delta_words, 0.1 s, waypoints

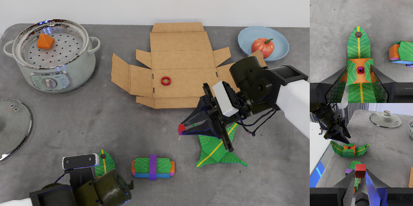R 77 501 280, -85 50 -15, -18 0 98, 16. L -124 608 194, -4 82 58, 99 -4 12, 32. Camera 689, 1 82 57, 100 -1 0

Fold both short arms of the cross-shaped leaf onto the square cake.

R near 1 tipaway 0 close 16 L left 7 up 4 away 1 tipaway 1 cw 10 open 5
